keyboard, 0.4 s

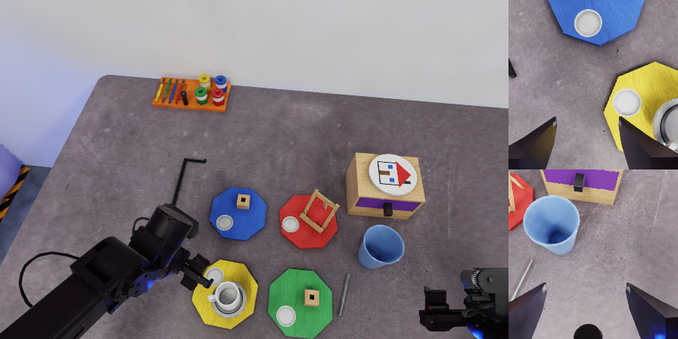R 324 583 103, -1 82 58, 100 0 2, 69. L -144 655 187, 15 92 35, 84 7 -54, 52. Camera 782, -1 86 51, 100 1 0

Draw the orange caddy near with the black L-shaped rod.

L> a58 f53 w60 i20 q17 l10 x23
